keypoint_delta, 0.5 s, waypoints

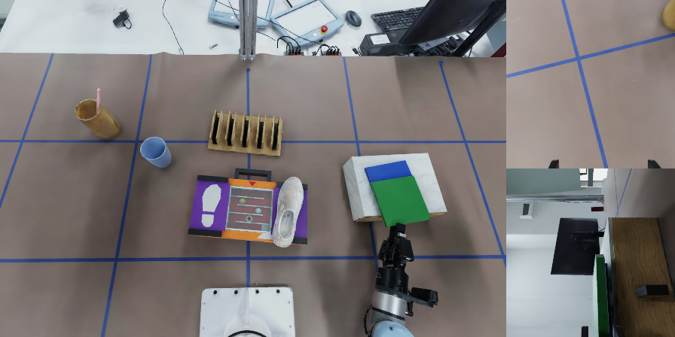R 418 714 88, 31 1 95, 0 100 -1, 29. L -804 580 232, 4 100 8, 97 -2 -24, 88. Camera 820, 2 94 35, 100 -2 0

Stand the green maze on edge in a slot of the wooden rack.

R507500519500530499500471499 L500500500461501510539499490
